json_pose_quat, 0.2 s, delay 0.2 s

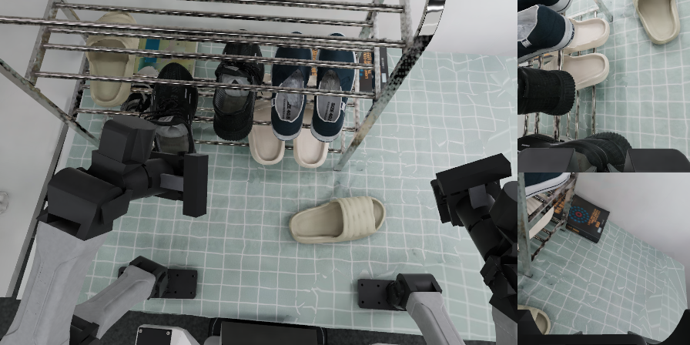R 204 -323 282, 81 -2 -59, 26 -88 40, 49. L 221 214 290, 40 -44 -80, -89 1 -45, 9. Camera 23 48 915, 30 1 -96, 5 -100 0
{"right": {"position": [0.204, -0.323, 0.282], "rotation": [0.124, 0.864, 0.216, 0.438], "gripper": 0.049}, "left": {"position": [0.221, 0.214, 0.290], "rotation": [0.002, -0.628, 0.712, -0.313], "gripper": 0.009}}

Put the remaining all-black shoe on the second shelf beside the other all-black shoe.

{"right": {"rotation": [0.124, 0.864, 0.216, 0.437]}, "left": {"position": [0.280, 0.200, 0.305], "rotation": [-0.027, -0.572, 0.749, -0.333], "gripper": 0.000}}
